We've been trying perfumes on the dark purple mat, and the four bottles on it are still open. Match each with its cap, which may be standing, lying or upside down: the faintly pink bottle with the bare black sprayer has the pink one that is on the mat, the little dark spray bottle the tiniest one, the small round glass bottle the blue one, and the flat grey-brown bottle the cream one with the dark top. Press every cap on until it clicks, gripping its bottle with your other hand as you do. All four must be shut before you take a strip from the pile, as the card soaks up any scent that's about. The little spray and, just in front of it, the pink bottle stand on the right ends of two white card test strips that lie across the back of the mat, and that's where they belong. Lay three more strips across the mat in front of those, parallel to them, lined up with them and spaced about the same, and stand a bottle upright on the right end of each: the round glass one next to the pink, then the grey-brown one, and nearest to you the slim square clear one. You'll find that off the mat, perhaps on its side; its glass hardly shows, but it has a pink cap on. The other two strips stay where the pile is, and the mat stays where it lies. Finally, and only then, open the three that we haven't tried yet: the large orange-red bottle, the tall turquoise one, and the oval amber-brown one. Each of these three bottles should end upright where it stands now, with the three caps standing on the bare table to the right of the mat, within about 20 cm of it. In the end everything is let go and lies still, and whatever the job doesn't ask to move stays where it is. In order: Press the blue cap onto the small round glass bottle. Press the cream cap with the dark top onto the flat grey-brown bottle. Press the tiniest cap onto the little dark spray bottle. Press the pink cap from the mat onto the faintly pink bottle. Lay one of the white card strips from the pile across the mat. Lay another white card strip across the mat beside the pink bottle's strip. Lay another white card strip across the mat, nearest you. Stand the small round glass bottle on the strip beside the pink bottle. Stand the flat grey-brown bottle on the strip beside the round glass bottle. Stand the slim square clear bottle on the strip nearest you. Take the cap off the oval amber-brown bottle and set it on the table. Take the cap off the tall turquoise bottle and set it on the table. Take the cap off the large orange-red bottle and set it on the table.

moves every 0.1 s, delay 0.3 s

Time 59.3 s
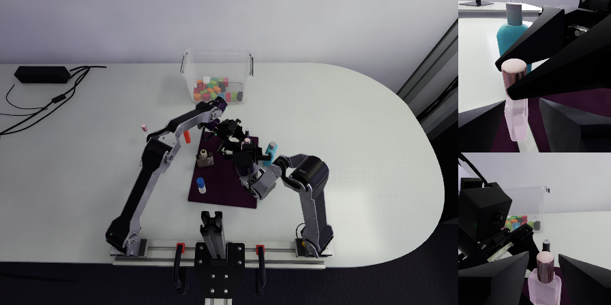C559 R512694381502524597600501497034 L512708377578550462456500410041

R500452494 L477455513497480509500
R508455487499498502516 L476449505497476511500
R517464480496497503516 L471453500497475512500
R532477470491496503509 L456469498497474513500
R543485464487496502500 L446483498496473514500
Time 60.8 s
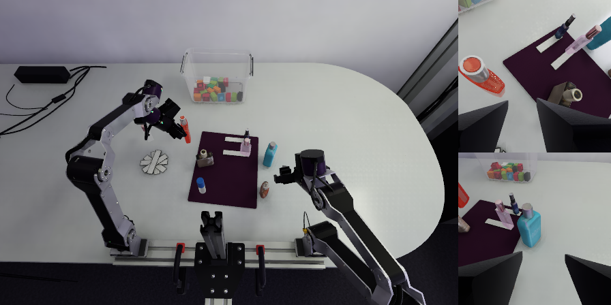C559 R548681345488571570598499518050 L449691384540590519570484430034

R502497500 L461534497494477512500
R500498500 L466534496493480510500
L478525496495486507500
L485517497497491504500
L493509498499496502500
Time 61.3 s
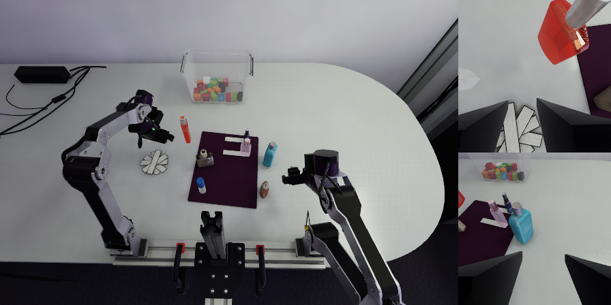C559 R552679343489571569599500516050 L428704383509597521595498469034

L497504499
L499502499
L499502499
L499502499
L499502499
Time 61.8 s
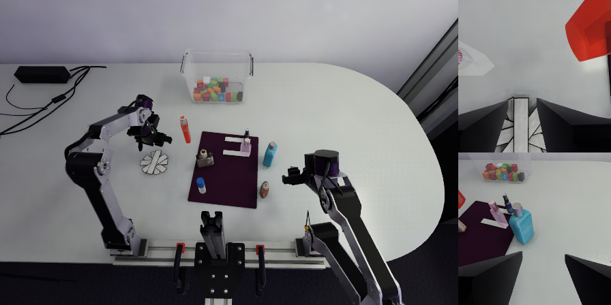C559 R552679343489571570599500516050 L423709383502598518598502479034

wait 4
L499507499
L498514498
L498520496
L498521496
L499518497
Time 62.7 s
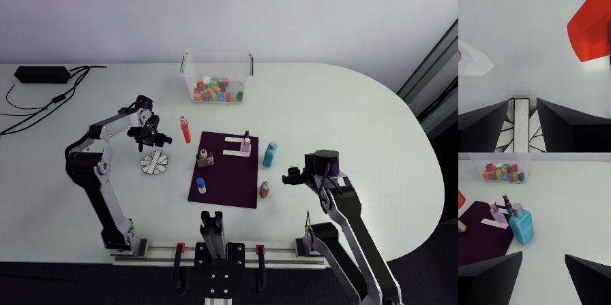C559 R552679343489571570599500516050 L422711383502598519598502480034

L499514498
L500508499
L500503499
L500500500500501500467
L500500500500501500467
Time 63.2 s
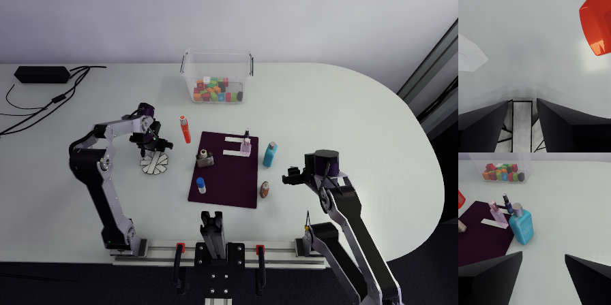C559 R552679343489571570599500516050 L422718382501598518598502480034

L500499500500500500479
L501499500500500500479
L500500500500500500479
L500492500
L500485500
L500482501
L501481505
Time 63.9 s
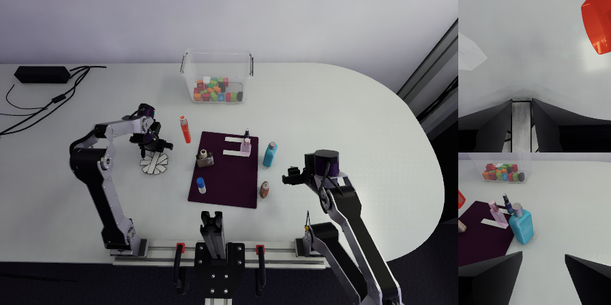C559 R552679343489571570599500516050 L422719382501598518598502481023

L501488504
L501494503
L500497501
L500497501
L501497501
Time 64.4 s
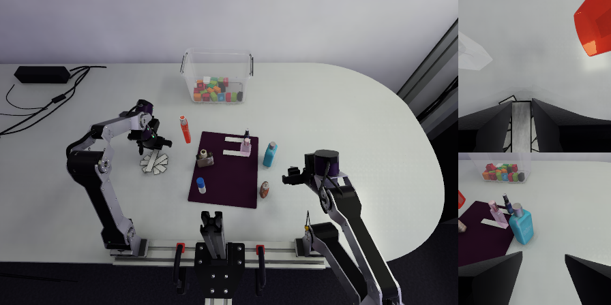C559 R552679343489571570599500516050 L422714381501598517598502481023

L501498501
hold
hold
hold
L507493497500504500490
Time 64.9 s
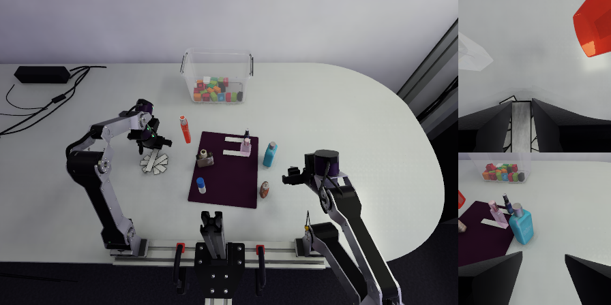C559 R552679343489571570599500516050 L422713382501598518598502481023

L514487494500507500490
L529474490500514500490
L540464486501519500490
L550456483502523499490
L555454481502525499490
L560461479502526499490
L565469477502526499490
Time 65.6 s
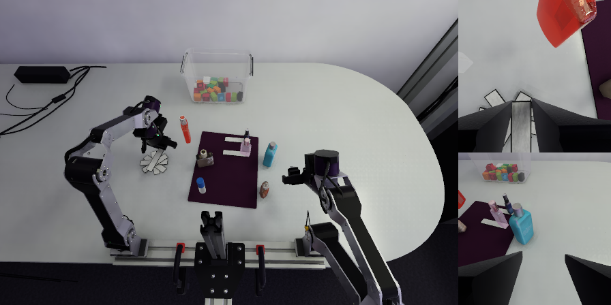C559 R552679343489571570599500516050 L432704376503599515593503463023

L568481474501526499490
L570489472500527499490
L570496471499527499490
L570501470499526500490
L570503469499525501490
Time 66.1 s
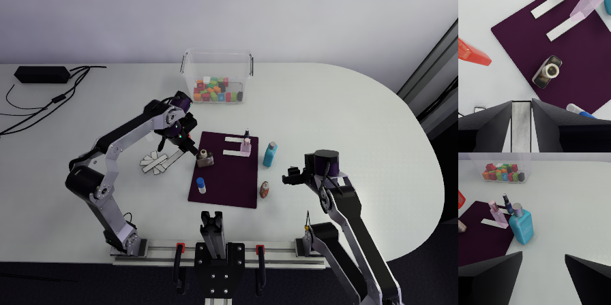C559 R552679343489571570599500516050 L460689366510598515570503429023

L570504469499526501490
L567509471499527500490
L564515472499526500490
L549536477499525501490
L536553481499526501490
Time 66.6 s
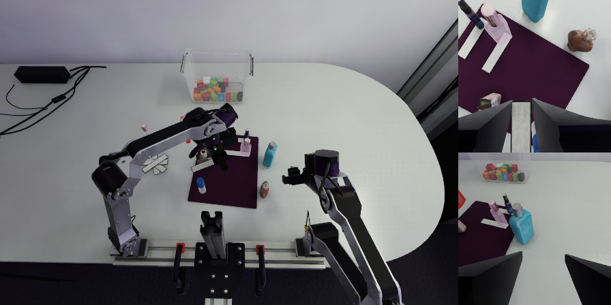C559 R552679343489571570599500516050 L491687353516598509535503407023

L521564487498522502490
L510566489497517504490
L502552493498509503490
L499538494498503502490
L498525496
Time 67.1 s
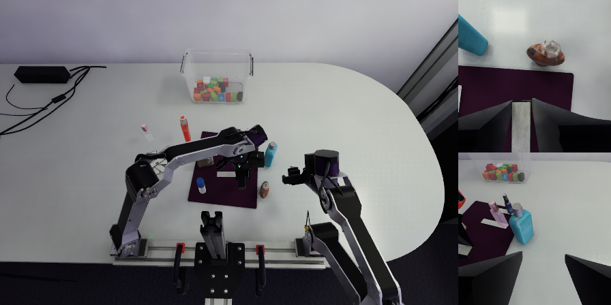C559 R552679343489571570599500516050 L511704346519598503495504400023

L500519497
L499512497
L499508497
L499505497
L500503498
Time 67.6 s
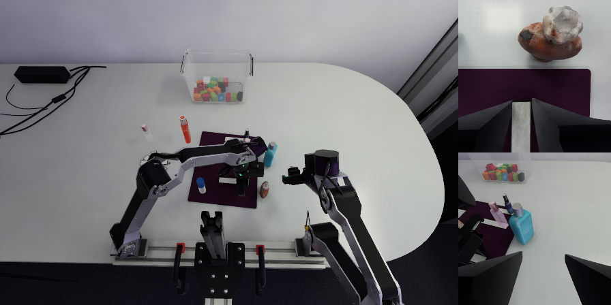C559 R552679343489571570599500516050 L511717345518598501490503401023

L500503498
L500503498
L500503498
L499502498
hold
hold
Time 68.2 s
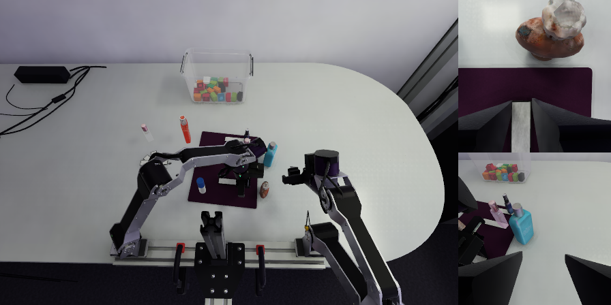C559 R552679343489571570599500516050 L511718345518598501490503401023

hold
hold
L500500500500500500517
L500500500500500500517
L500500500500500500513
hold
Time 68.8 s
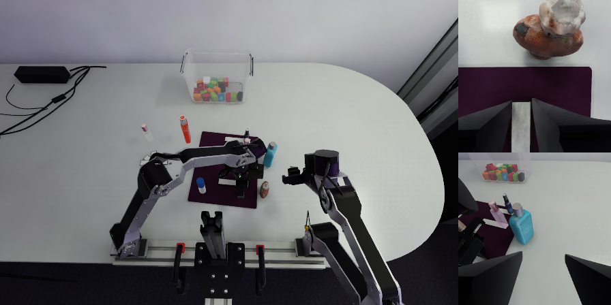C559 R552679343489571570599500516050 L511719344517599500490502401024

hold
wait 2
L500490500
L499481500
L486466503500496501496
L475454507500492502500
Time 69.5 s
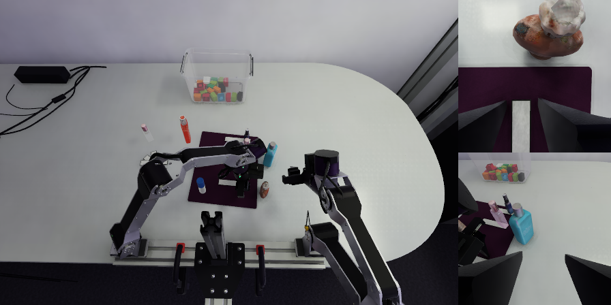C559 R552679343489571570599500516050 L511719344517599500490502401038

L462447511500488503500
L453447513500486504500
L446452514500485504500
L441459514500484505500
L434471514500483506500
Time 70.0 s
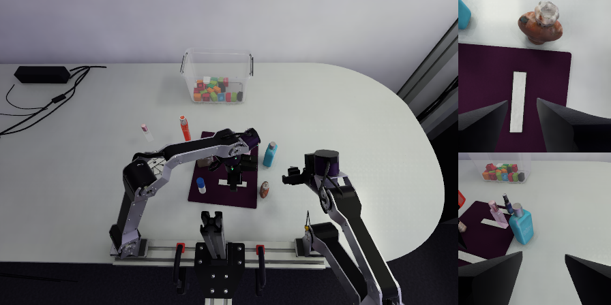C559 R552679343489571570599500516050 L500703344512599499498499400035

L431480514500483505500
L428489512499483505500
L427495512499484506500
L426499512499484506500
L427502511498484506500
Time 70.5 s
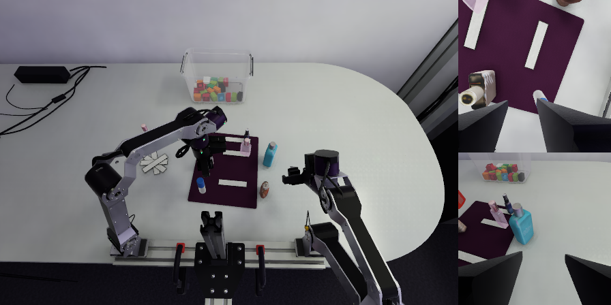C559 R552679343489571570599500516050 L472690350503600499522498402035

L428510510498483506500
L430518509498483507500
L434530508498483507500
L438537508498483506500
L446539505497485505500
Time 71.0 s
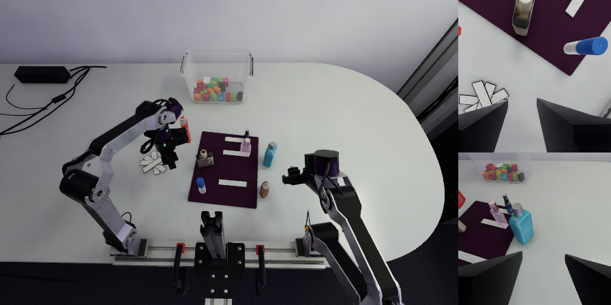C559 R552679343489571570599500516050 L439692355494600496544499410035

L453537502496487505500
L467527501497491504500
L478519499497494502500
L489509499498497501500
L495503500
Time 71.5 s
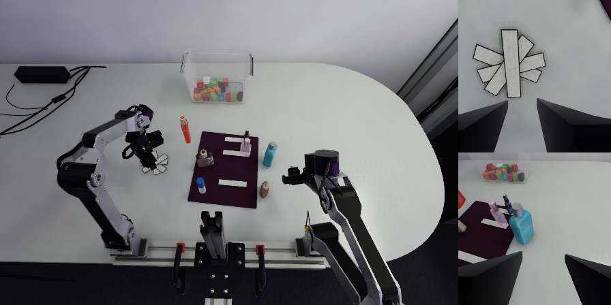C559 R552679343489571570599500516050 L415707360487599493562503422035

L497501500
L498500500
L498500500
L497500500
L498500500
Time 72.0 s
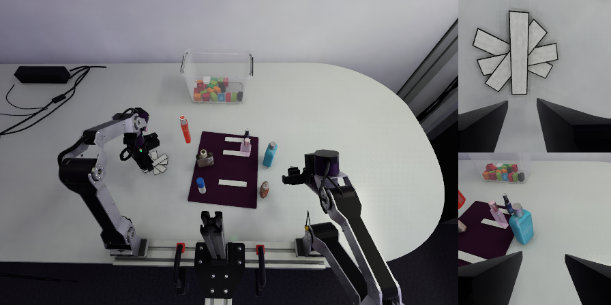C559 R552679343489571570599500516050 L412710359486599490565502424035

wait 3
L499507500
L497514500
L497519498
L497520497
L499517497
